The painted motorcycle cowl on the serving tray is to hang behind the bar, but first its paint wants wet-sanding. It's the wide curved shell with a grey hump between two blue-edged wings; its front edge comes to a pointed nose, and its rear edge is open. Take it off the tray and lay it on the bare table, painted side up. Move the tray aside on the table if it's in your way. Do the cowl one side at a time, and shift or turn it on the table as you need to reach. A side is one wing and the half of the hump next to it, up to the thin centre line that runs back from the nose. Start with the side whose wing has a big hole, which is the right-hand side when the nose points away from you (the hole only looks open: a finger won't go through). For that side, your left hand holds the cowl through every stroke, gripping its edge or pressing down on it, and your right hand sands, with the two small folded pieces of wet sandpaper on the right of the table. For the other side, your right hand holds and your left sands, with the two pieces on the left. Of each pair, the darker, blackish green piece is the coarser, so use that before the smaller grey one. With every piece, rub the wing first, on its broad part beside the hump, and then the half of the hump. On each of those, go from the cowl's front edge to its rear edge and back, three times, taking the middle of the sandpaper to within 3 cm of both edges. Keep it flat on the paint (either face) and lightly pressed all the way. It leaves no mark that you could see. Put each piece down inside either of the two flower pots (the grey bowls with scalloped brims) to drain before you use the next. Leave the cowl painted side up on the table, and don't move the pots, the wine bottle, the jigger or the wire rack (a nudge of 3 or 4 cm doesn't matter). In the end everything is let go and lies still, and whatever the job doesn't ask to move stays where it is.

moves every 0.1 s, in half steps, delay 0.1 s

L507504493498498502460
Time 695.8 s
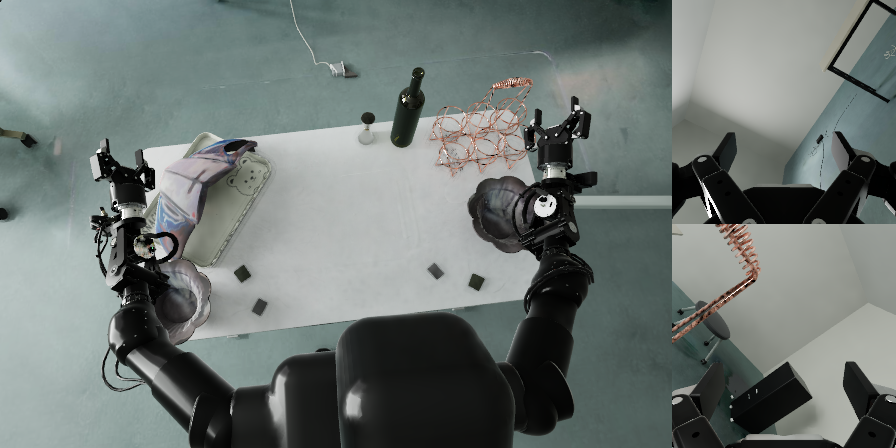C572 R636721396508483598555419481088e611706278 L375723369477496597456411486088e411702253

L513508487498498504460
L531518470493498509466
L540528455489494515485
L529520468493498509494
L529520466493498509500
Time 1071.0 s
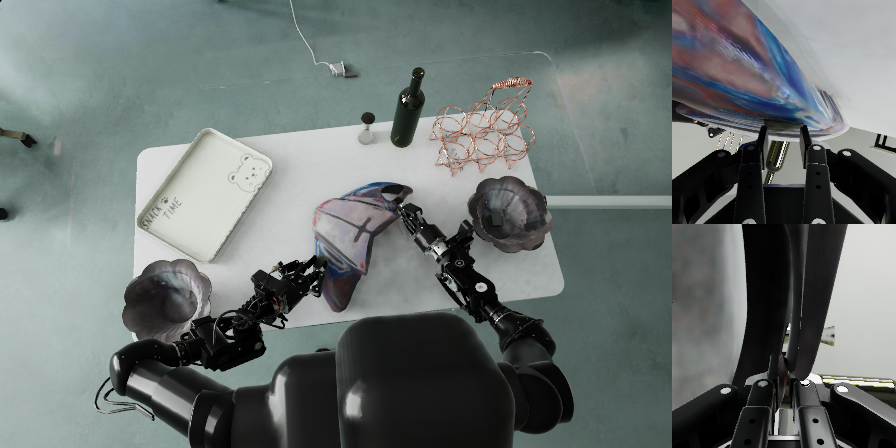C572 R546778352443518580494402519010e604731252 L493775307557542571582471452032e410710240

R505520492 L521494488503512506490
R505518492 L521494488503512506490
R505518492 L521494488501510506490
R505520492 L525492486502512504490
R505520492 L523494488504512504490
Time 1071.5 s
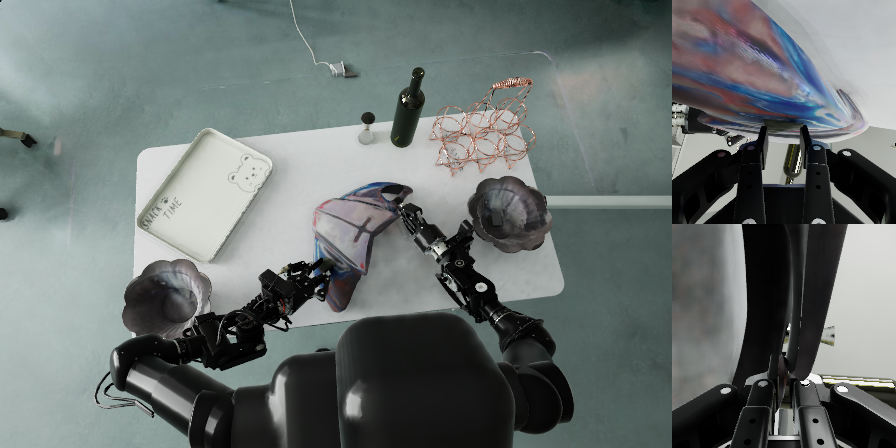C572 R546778352443518580494402519010e604731252 L497774305560544567579477444032e410709242

R505518492 L521494488504512504490
R505518492 L523494486502512504490
R505520492 L521496486501512506490
R505520492 L521496486503512506490
R505518492 L521496486504512504490
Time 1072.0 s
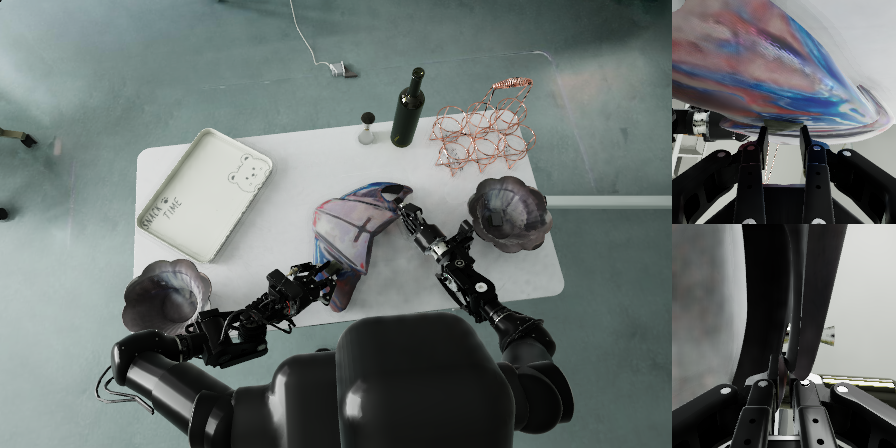C572 R546778352443518580494402519010e604731252 L502773303564546562575483436032e411708244

R505518492 L521496486502512504490
R505520492 L521496484503512506490
R505520492 L524498482503512506490
R505518492 L521498484504510504490
R505518492 L521498484504512504490
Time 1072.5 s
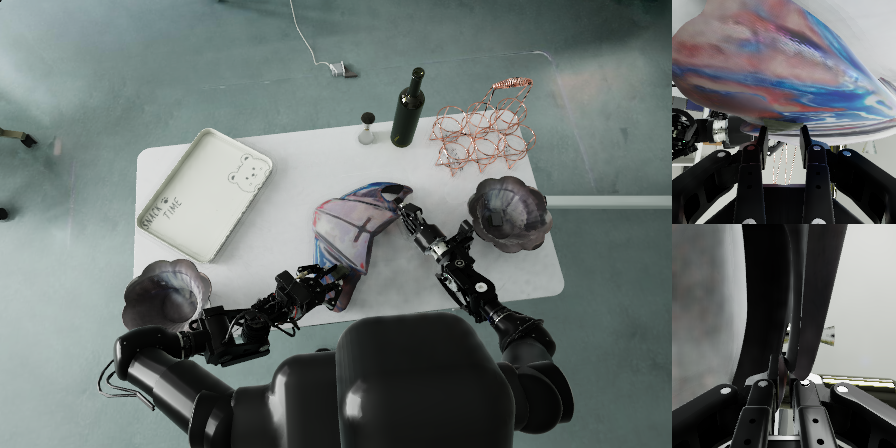C572 R546778352443518580494402519010e604731252 L506772300567547558569489429032e411708246

R503520492 L519500484501512506490e506494519
R503520492 L524500482503512506490
R505518492 L528498476503514506490
R503518492 L524500478501512506490
R503520492 L517502483503510506490
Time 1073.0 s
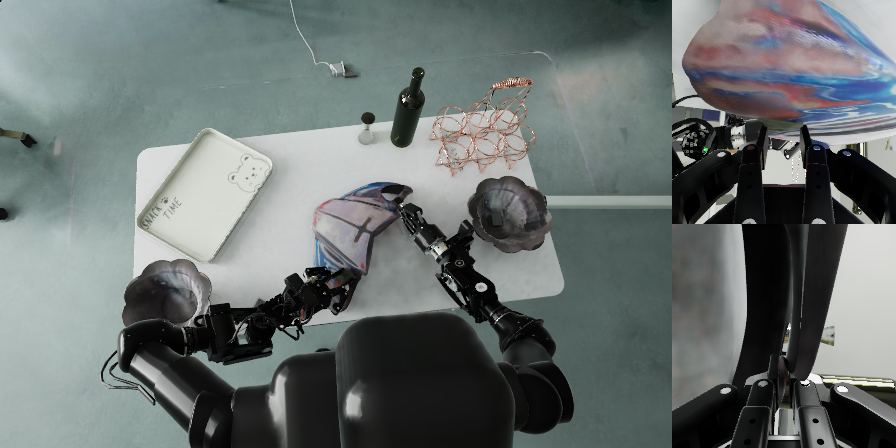C572 R546778352443518580494402518010e604731252 L510772297569549554563496423033e413707250

R503520492 L513502485502508504490
R503518492 L515502483505508508490
R503518492 L518504481509508515490
R503520492 L515504483509506515490
R503520492 L511506485503504506490
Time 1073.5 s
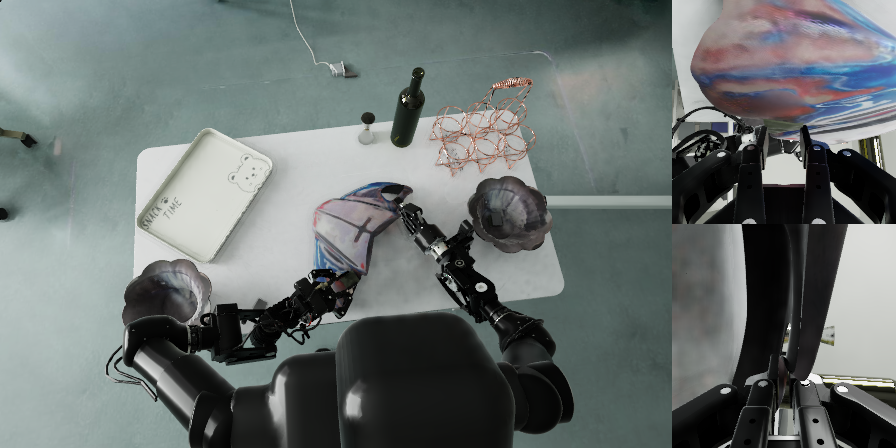C572 R546778352443518580494402518010e604731252 L513772295567551554559507420033e414708251

R503518492 L509506487
R503518492 L503506492
R503520492 L500506496
R503520492 L500506496
R503518492 L498506496
R503518492 L498506496
R503520492 L500506496
R503520492 L500506496
R503518492 L498506496
R503518492 L498506496
R503520492 L498506496
R503520492 L498506496
R503518492 L500506496
R503518492 L500506496
R503520492 L494504501500496502490
R503520492 L488502505502492502490
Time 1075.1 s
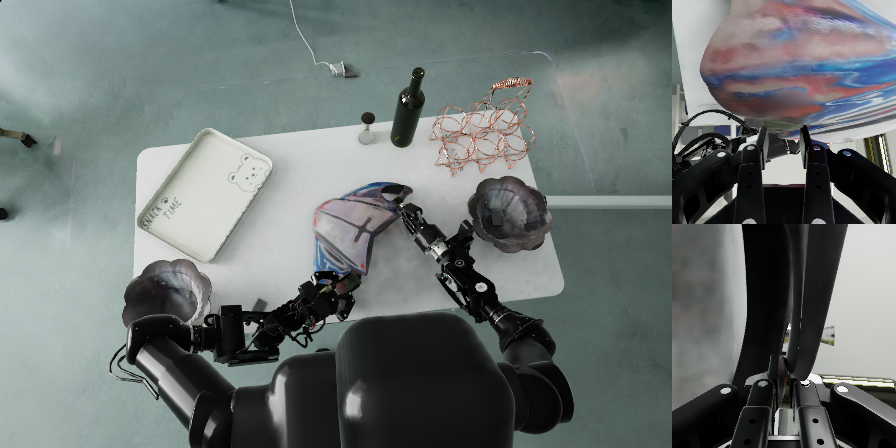C572 R546778352443518580494402518010e604731252 L514772294567551554558509419033e415709252

R503518492 L483502511498490498490
R503518492 L481504514497490494490
R503520492 L476504518497488494490
R503520492 L474504520495488494490
R503518492 L474504520495488494490
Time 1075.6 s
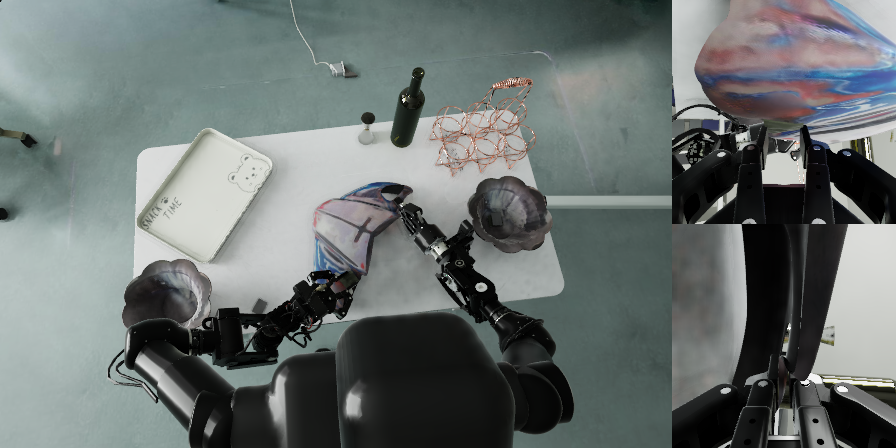C572 R546778352443518580494402518010e604731252 L512772295565550557564504423033e414709250

R503518492 L472504522496486496490
R503520492 L474504520496488496490
R503520492 L474504520498488496490
R503518492 L474506520498488496490e494506477
R503518492 L475506516497486494490e494508475
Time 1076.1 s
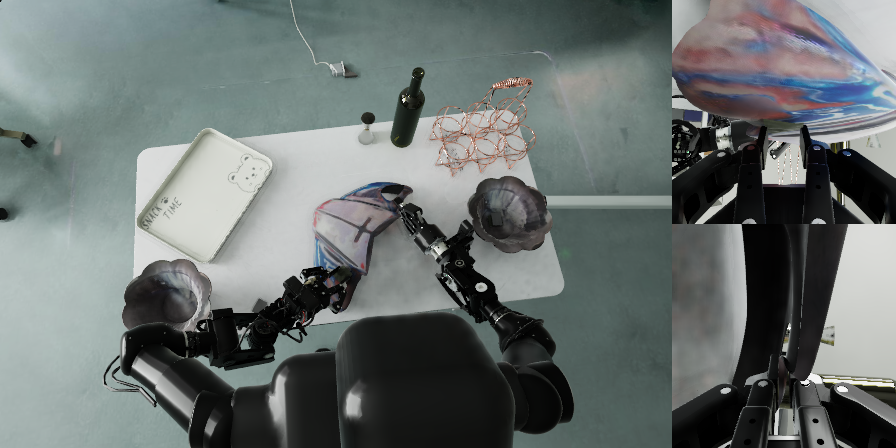C572 R546778352443518580494402518010e604731252 L507772299563548561571497430033e413709247

R503520492 L475508512495488494490
R503520492 L477506514496488496490
R503518492 L473508516498488496490
R503518492 L473508516496488496490
R503520492 L473508516496488496490
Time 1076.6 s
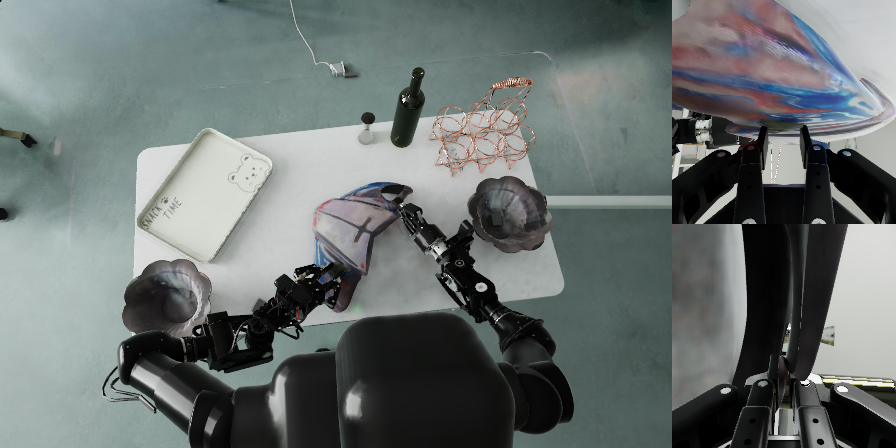C572 R546778352443518580494402518010e604731252 L503773302560546565577490437033e412710244

R503520492 L473508516498488496490
R503518492 L475510514498488496490
R503518492 L475510514498486498490
R503520492 L473510514496486496490
R503520492 L473510512496488496490e498508480
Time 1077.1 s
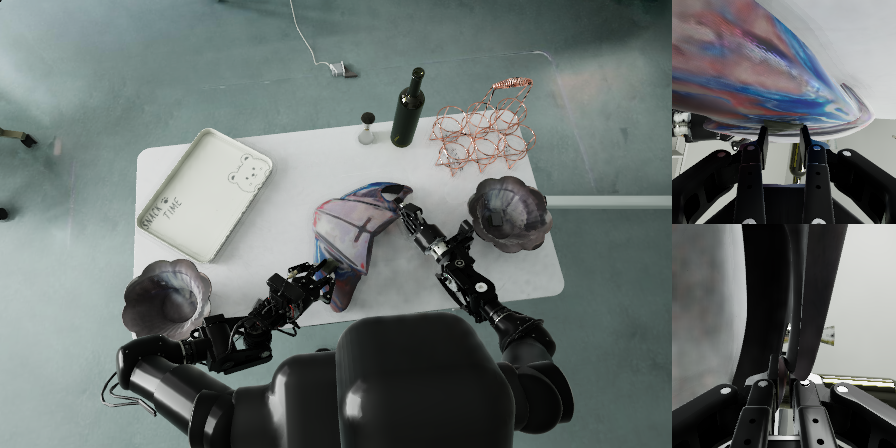C572 R546778352443518580494402518010e604731252 L499773305556545570582485445033e412711242

R505518492 L471512514496488496490e498506480
R503518492 L473512510496488496490
R503520492 L475512510496488496490
R503520492 L475512510496490496490
R503518492 L479510508498492498490
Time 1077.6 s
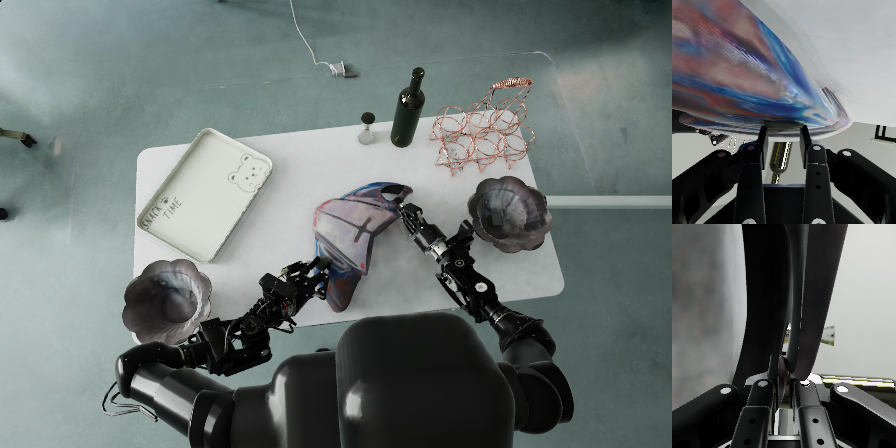C572 R546778352443518580494402518010e604731252 L495775307552543573585478452033e411712238

R503518492 L477510508497492494490
R503520492 L477510508495492490490
R503520492 L475510508495494492490
R503518492 L484508505496496496490
R503518492 L488508503
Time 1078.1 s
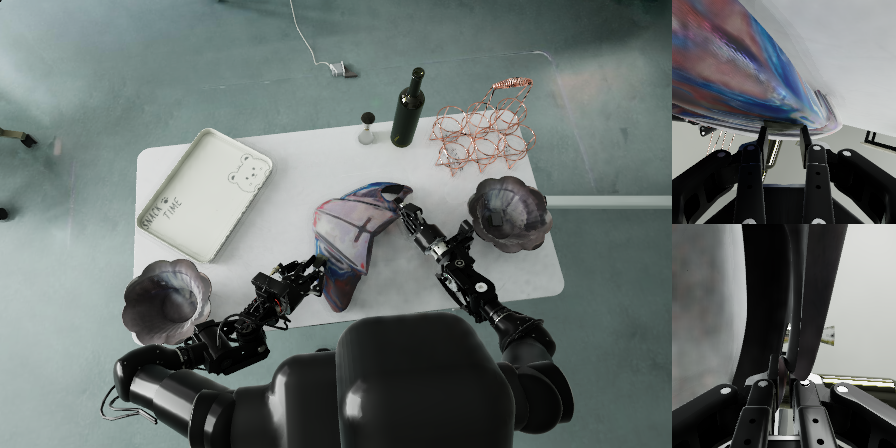C572 R546778352443518580494402518010e604731252 L492776308552542574585470457033e411712237

R503520492 L492506501
R503520492 L494506501
R503518492 L494506501
R503518492 L494506501
R503520492 L494506501
R503520492 L494504501
R505518492 L494504501
R503518492 L494504501
R503520492 L494504501
R503520492 L494504501
R503518492 L494504501
R503518492 L494504500
R503520492 L494504500
R503520492 L500500496498502500490
R503518492 L509496493496506496490
R503518492 L517494489500510500490
